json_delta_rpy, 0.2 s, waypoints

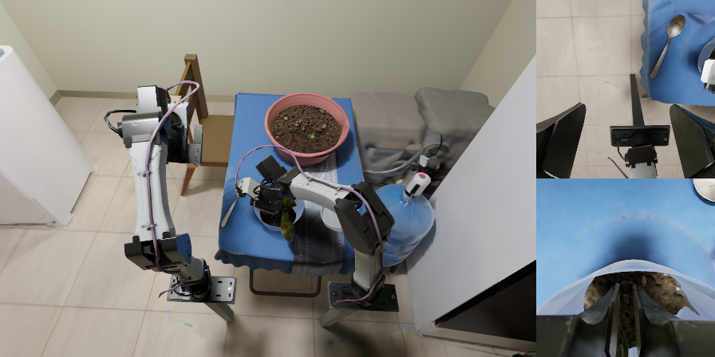R 263 65 52, 2 51 -86, 100 -7 -1, 14. L 279 291 317, 48 -2 -88, -3 -100 1, 87. Camera -176 32 988, 52 3 -86, 4 -100 0

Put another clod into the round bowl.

{"right": {"grip": 0.37}, "left": {"position": {"x": -0.2, "y": -0.1, "z": 0.1}}}
